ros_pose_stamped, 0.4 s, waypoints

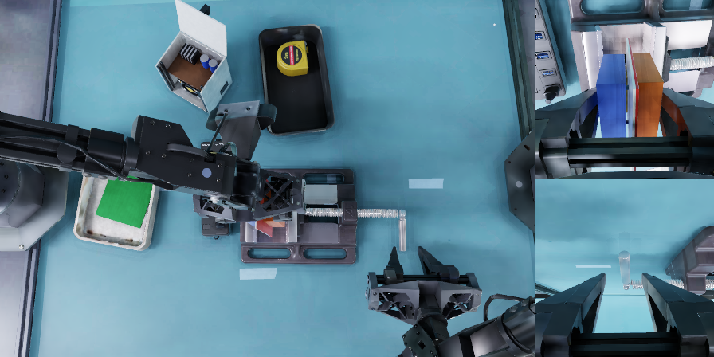R -115 -195 56, 69 -2 -72, 1 100 -2, 33. L -41 29 96, 0 -22 -98, -1 -98 22, 46. Camera -152 4 806, 22 3 -98, 0 -100 -3
right_pose: {position: {x: -0.1150, y: -0.1947, z: 0.0561}, orientation: {x: 0.002, y: 0.928, z: -0.009, w: 0.373}}
right_gripper: {position: 0.0331}
left_pose: {position: {x: -0.0413, y: 0.0291, z: 0.0959}, orientation: {x: 0.994, y: -0.006, z: -0.002, w: 0.109}}
left_gripper: {position: 0.0463}

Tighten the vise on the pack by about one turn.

right_pose: {position: {x: -0.1148, y: -0.1946, z: 0.0561}, orientation: {x: 0.002, y: 0.928, z: -0.009, w: 0.373}}
right_gripper: {position: 0.0323}
left_pose: {position: {x: -0.0416, y: 0.0356, z: 0.0876}, orientation: {x: 0.998, y: -0.006, z: -0.002, w: 0.058}}
left_gripper: {position: 0.0018}
